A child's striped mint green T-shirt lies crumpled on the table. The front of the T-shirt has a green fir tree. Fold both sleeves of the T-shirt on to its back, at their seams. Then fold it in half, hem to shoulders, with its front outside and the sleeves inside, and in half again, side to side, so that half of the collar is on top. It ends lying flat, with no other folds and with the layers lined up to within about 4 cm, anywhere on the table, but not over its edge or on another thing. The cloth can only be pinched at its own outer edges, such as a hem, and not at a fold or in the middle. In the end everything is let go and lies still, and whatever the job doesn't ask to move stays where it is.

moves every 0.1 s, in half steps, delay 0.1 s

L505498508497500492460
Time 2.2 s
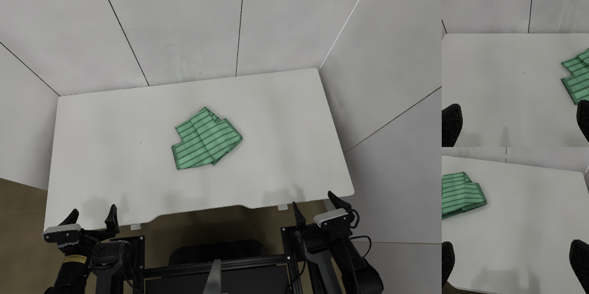C570 R564679275479547586596494527100 L413679268491547588599496513100

L511496517493498482460
L527496544481494459466
L542490567472490438485
L553492584467484426495
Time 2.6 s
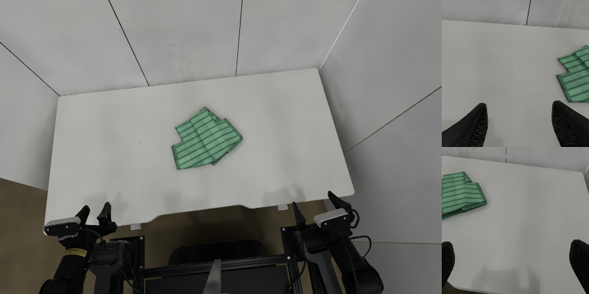C570 R564679275479547586596494527100 L415680271495556583598486516053

L558496590463478423500
L562508594459472427500
L566518597456470431500
L570532595454462437500
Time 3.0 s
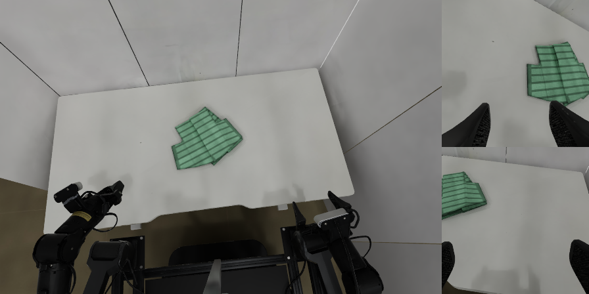C570 R564679275479547586596494527100 L425681285512573567582454535051

L568542595452460443500
L576556589449454447500
L579566585447452450500
L581582579445448456500
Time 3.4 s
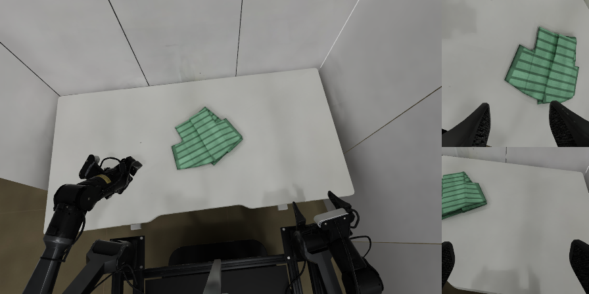C570 R564679275479547586596494527100 L437691301524586544551450570051

L581592573442446460500
L584608564442444466500
L585614554442442472500
L581628541443442478500
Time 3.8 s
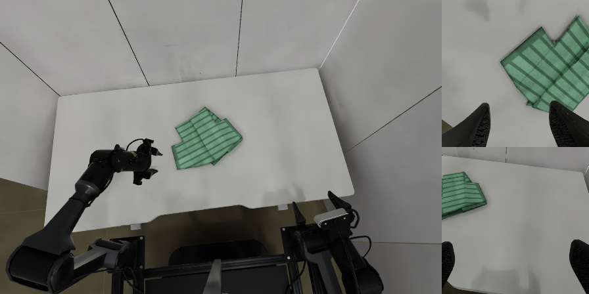C570 R564679275479547586596494527100 L449707310530593523522470593051

L578636533447444484500
L567636522459454489500
L555634514468464492500
L536614508484478495500
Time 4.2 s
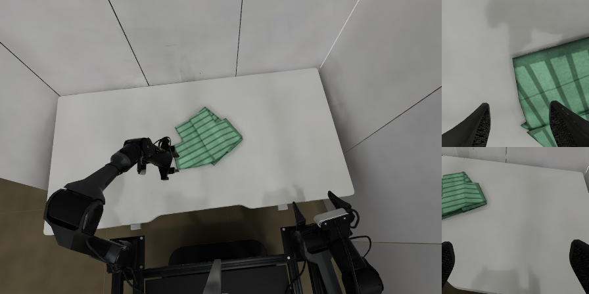C570 R564679275479547586596494527100 L461733314532595503490500600051

L522596507494488498500
L510566503
L504548496
L502528494
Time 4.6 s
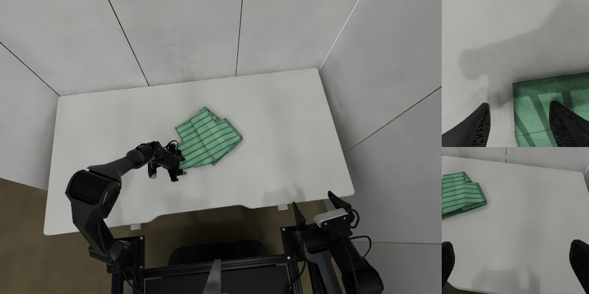C570 R564679275479547586596494527100 L463744317533594505485500599051

L501522488
L499522484492500503500
L497522482492500503500
L497522482492500503500
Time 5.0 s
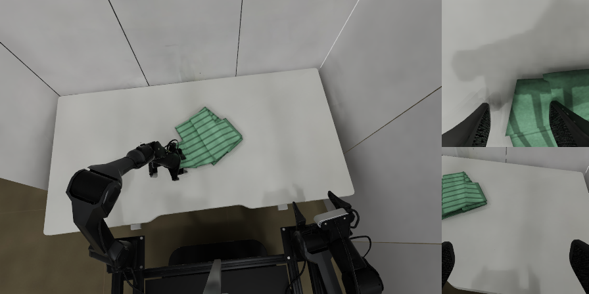C570 R564679275479547586596494527100 L464744318534594506485499599051

L497522482492500503500
L497520484492500503500
L497520484492500503500
R500500500500500500495 L497516482492500503460
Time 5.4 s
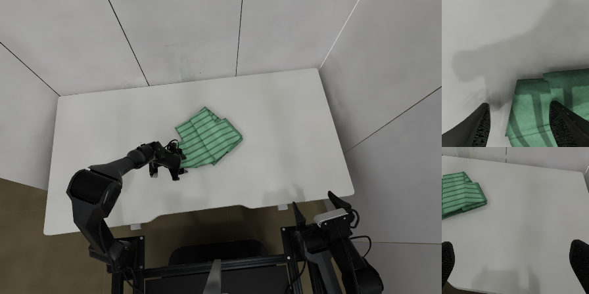C570 R564679275479547586596494527100 L464744318534594507484499599051

R500500500500500500495 L497512480492502503460
L497510478492502503465
L496512476492502503482
L496512476492502501489
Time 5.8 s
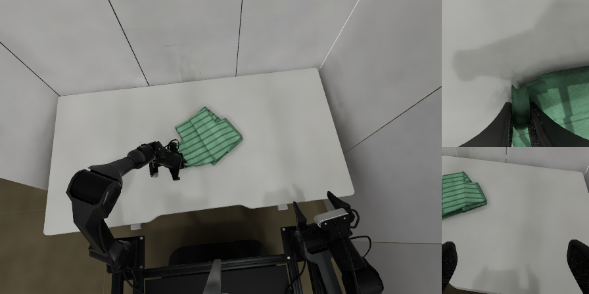C570 R564679275479547586596494527095 L464744318533594507484498599012

L495512478492502501489
L495512478492502501489
L495512478492500501490
L495512478492500501490
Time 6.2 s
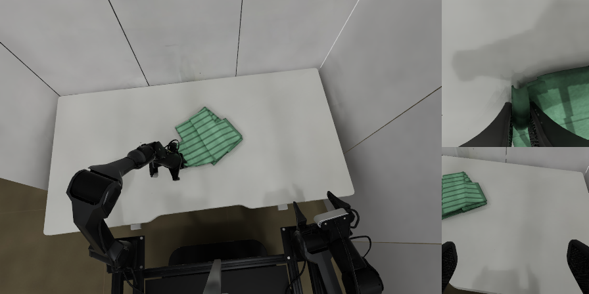C570 R564679275479547586596494527095 L464744318533594507485498599012

L495512478492502501490
L495512478492502501490
L495512478492500501490
L495512480492500501490
L495512480490500501490
L495494482492500501490
L495478484492500501490
L495458492496504502490
L494438506506510500490
L497418522524526500490
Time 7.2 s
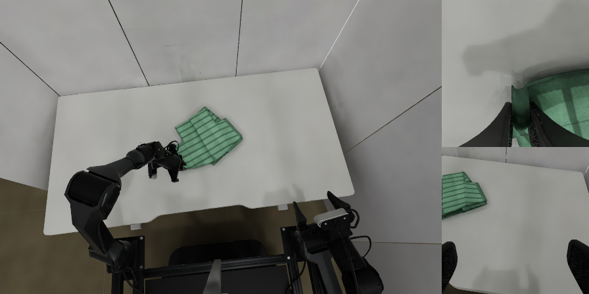C570 R564679275479547586596494527095 L463741315532595503487501599012

L498406530538538498490
L498396532548552501490
L496390534556558504490
L494388534558560508490
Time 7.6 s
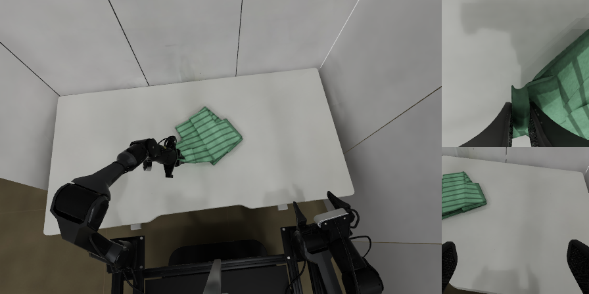C570 R564679275479547586596494527095 L463728319535593514507483598012

L492386534559560510490
L492384534561558514490
L490380533563556518490
L490380533565556522490
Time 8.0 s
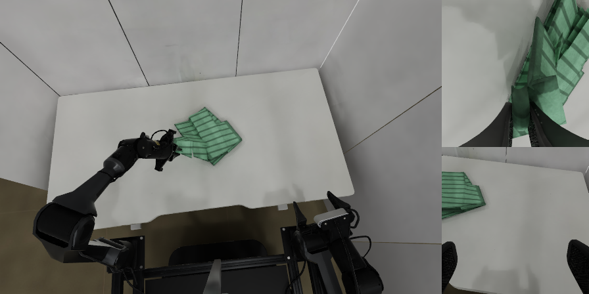C570 R564679275479547586596494527095 L462711324538587532542453578012

L488378535565554524490
L488378535566552528490
L486376535566550530490
L484374535566546532490
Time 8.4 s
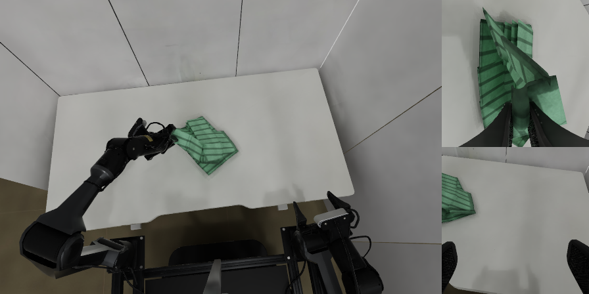C570 R564679275479547586596494527095 L461697327539580545566442547012

L484372535568544535490
L484368535570542539490
L482368535569540541490
L480366533569536545490
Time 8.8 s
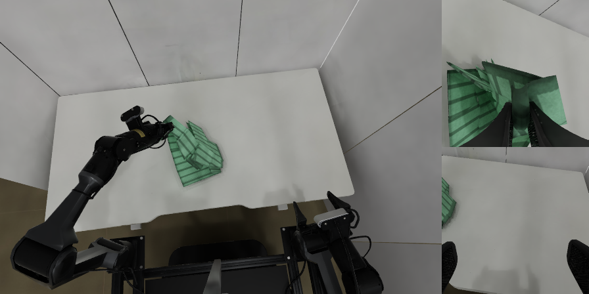C570 R564679275479547586596494527095 L459681332538571559585447508012

L480366531569534547490
L480364531567532548490
L480362531569530551490
L480362529567528550490
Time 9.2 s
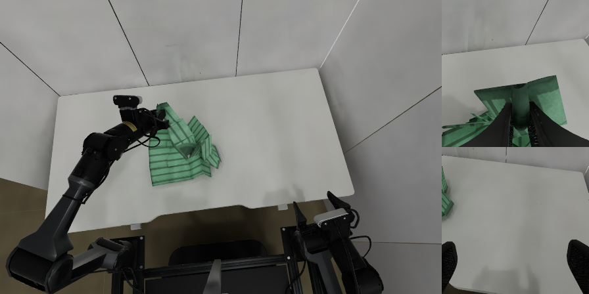C570 R564679275479547586596494527095 L456663338536557574593478471012

L480362527567524552490
L480362525567522554490
L478362523566520556490
L479360521564516560490
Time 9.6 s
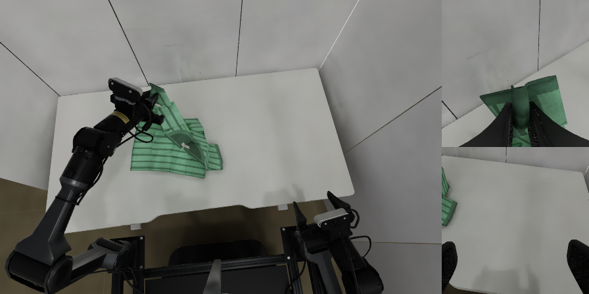C570 R564679275479547586596494527095 L453647344534543584588518456012

L479362521564514560490
L477366521560508560490
L481376521558508560490
R488480535504492504500 L483386521552504556490
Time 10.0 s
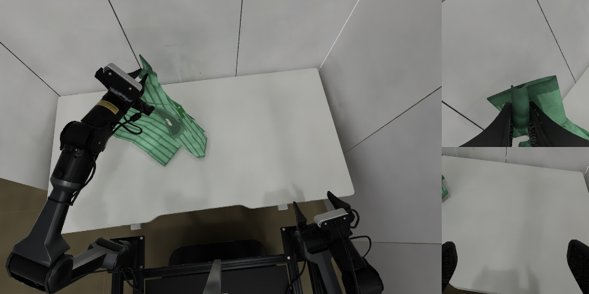C570 R564679275479547586596494527095 L450629348530527592570559460012

R475460571505484508500 L483392519549502551490
R448446587511474511500 L485394517541500541490
R428440587515470511500 L483392515536498534490
R407444568515466511500 L483394513525496520490
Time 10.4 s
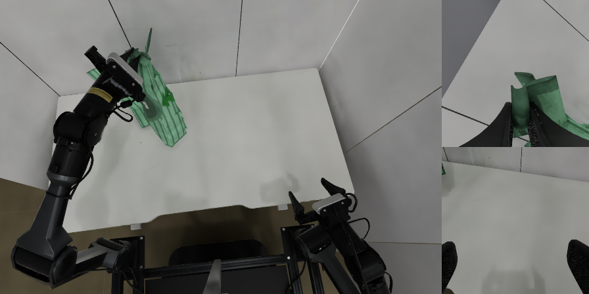C570 R558674284467545583592497538095 L449617352527516595552580472012

R394450551515464511500 L481398511513496509490
R388458529513462511500 L484414507508496503490
R385462512513460511500 L486428503506496500490
R384468494511458511500 L490448499
